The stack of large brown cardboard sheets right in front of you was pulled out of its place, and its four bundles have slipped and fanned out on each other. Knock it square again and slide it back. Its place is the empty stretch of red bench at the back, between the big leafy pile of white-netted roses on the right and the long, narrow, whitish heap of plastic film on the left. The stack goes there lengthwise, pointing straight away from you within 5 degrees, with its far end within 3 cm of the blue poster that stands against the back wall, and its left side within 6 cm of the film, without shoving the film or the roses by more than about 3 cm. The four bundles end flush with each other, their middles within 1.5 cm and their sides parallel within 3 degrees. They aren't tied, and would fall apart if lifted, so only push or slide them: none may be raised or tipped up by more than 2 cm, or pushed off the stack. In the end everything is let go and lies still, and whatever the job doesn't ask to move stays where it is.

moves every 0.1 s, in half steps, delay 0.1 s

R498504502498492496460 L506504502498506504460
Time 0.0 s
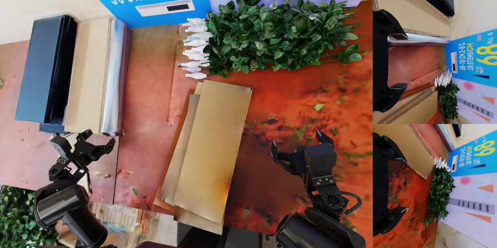C572 R534663263483558580598501521108e520655149 L370664271525559577595499469107e376657158

R498506504499484492460 L512508505495510508460
R493518508495466482460 L525516512493524516460
R491528509492452471460 L537522516489536521461
R489538513490440465473e630444505 L551532523486544527473
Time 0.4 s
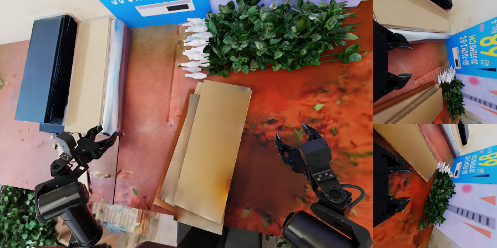C572 R533665266473562573590489543055e532650149 L375666273530566569589507454054e365654162

R485544517491432461486e633434523 L562538530484550531486
R487552519489428459500 L572546535484552533500e401456600
R482556523489428459500 L576548539484552533500
R486552527491430457500 L578548539484552533500
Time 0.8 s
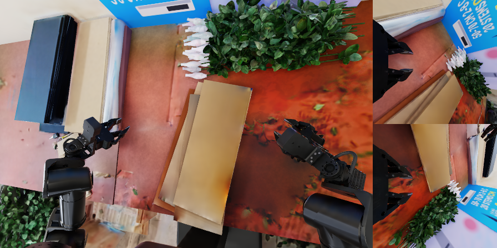C572 R528674270459576550550473582041e555638158 L389676279535580548563517424041e348646180

R484552527491430457500 L578546539484552533500
R486550529491428459500 L577546541484552533500
R486548531491428459500 L575544543486552533500
R488544533493430459500 L573542543486552535500
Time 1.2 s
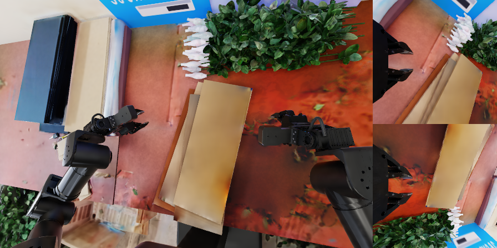C572 R524685275465591523492473596041e565629178 L404686287529592525526517405041e346638206

R484540535493430459500 L573542543486552535500
R486536535493432461500 L566538538486550533500
R486530533494432464500 L554532534486548531500
R490522527496444470500 L540524529488540527500
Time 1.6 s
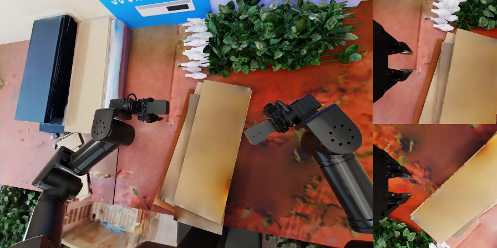C572 R521694280486599504439489578041e560629198 L418694293512599506486507401041e357632226

R490516523496454476500 L532520526490532523500
R495510516497470482500 L521514517495522516500
R497506512499482490500 L511508511497512510500
R500504504498492496500 L502504504498506504500
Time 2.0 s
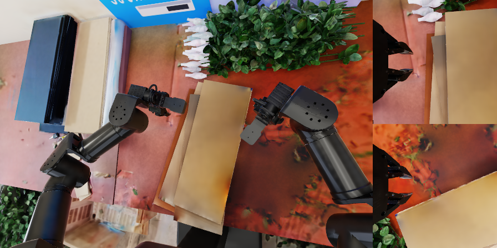C572 R520697283499600500421499561041e555629208 L423697297500600500469500405041e366629235

hold
hold
hold
hold
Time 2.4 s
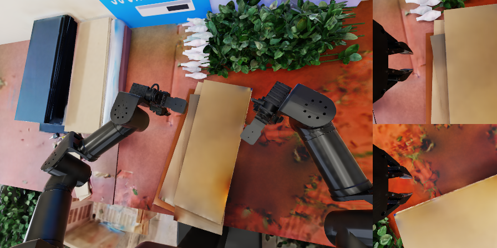C572 R520697283499600499421500561041e554629210 L423697297500600500468500405041e368629235

R502518502 L500518502
R502534502 L502534502500500498500
R498562502 L504564498498500496500
R496584504 L506586498496500494500
R478574507498500496500 L508576495494498496500
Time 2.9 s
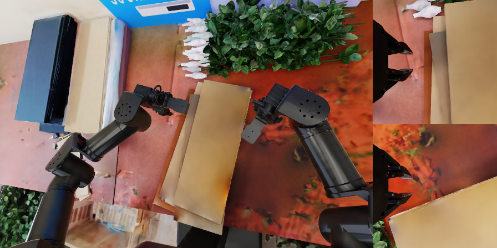C572 R520709284499600500421500561041e550631212 L424708298503600500467501406041e370631234

R463552514498500494500 L513556491496498496500
R442524524500500496500 L521530491
R440508526498500494500 L521514489
R438498526498500494500 L522504493
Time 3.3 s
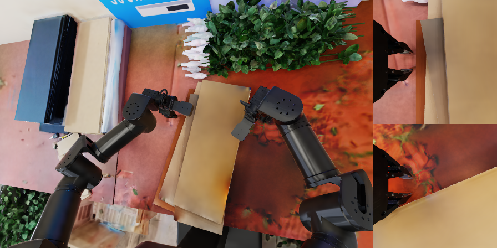C572 R511716288505600498421505561041e541635217 L427715297505600498468500405041e374634233

R442498526 L520502493
R455498521500498496500 L519504491
R463498516 L521504491
R471500510 L521504489
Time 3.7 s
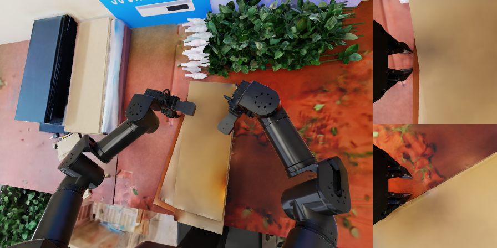C572 R501715292508600498421507561040e533635222 L428715297504600499469500405041e376635233

R480502505498500500500 L521504489
R505502488 L503504486
R522502475 L485504485
R522504433500498502500 L469504450
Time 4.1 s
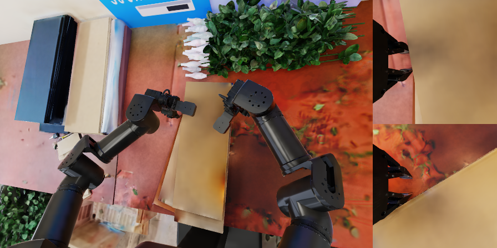C572 R502715291509600498421508561040e535636219 L428715296505600499468500405041e372635231

R512502405500496502500 L459504421
R499506360500492504500 L458504381
R491506333500492506500 L458504355
R492508317498492506500 L455504339
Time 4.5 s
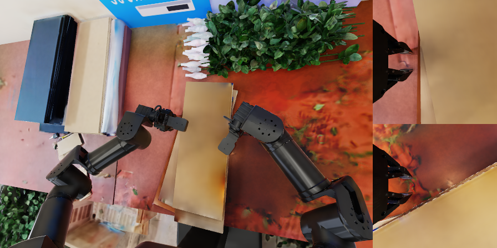C572 R502715266506600499419506558040e548639201 L417716275504600499469501405041e357637220

R492506315498492504500 L455502337
R492504315500492504500 L455502339
R490504315498490506500e561450396 L455504337
R490502315498490506500e554440409 L455504337
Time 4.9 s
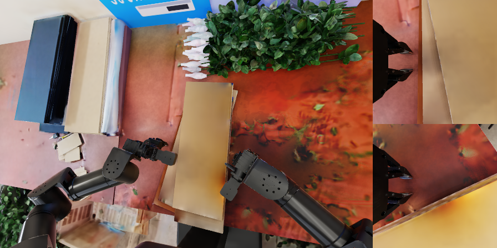C572 R501716231503600500416503554040e561634178 L407716244505600500469501405041e340634202

R490502313498490504500 L453504337
R489502329496492504500 L460502355
R492502353494494504500 L466500373
R493500399496496504500 L488500409
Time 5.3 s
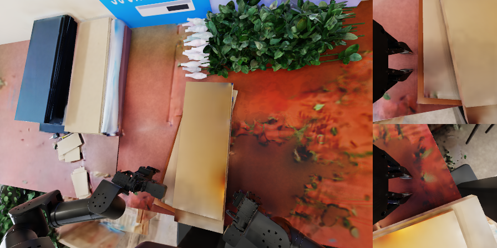C572 R500716199501600501413501549040e569625164 L398716217505600500468501405041e330629188

R492500433 L504500434
R494498472498498498500 L529500460498496500500
R491498489 L546500467498494498500
R488498501500500498500 L558502468498490498500
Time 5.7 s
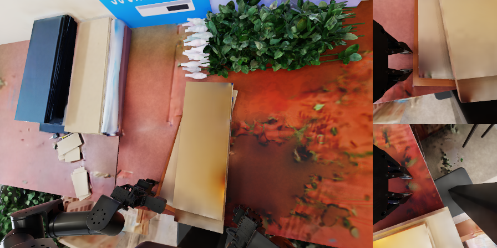C572 R499716191502600499412502548040e569623160 L402716208504600499471501404041e332631184

R490498501 L560502466498488498500
R490498501500500496500 L565502464498488498500
R492498503 L560500468498486498500e558556472
R488498503500500498500 L562500468498488498500e561554464
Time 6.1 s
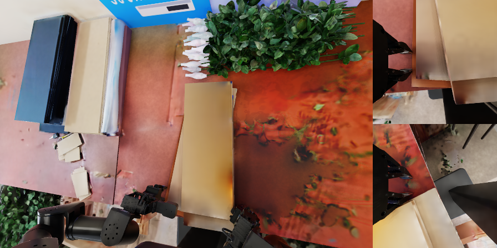C572 R497716191505600499413504548040e567626160 L413716203504600500480501402041e342642182

R490498503500500496500 L560502466496486498500
R488500501 L558504468496488498500
R490500501498500498500 L556502470498490498500e559536456
R494498502 L546500475498492498500e550526445
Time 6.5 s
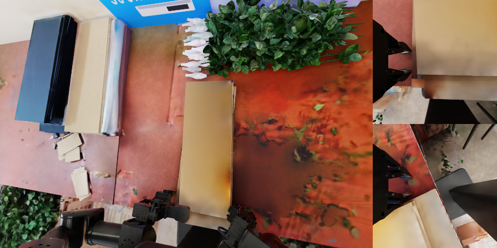C572 R496716192508600499413508549040e565628159 L424716198505600501490501401041e353651176

R492498501500498498500 L536502474496490500500
R494500500 L523500481
R494500500 L517500487e517502461
R504500500 L505500492e503494454
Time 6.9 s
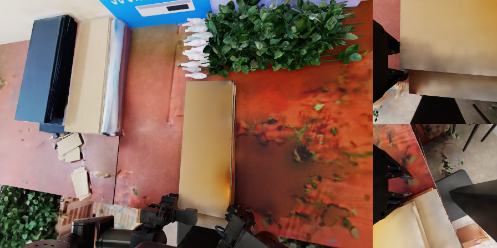C572 R495715192509600499413509548040e564630159 L428716196504600500494500400041e359654170

R510500501 L495500492
R508500499 L496498494
Le497496488
Le499496488
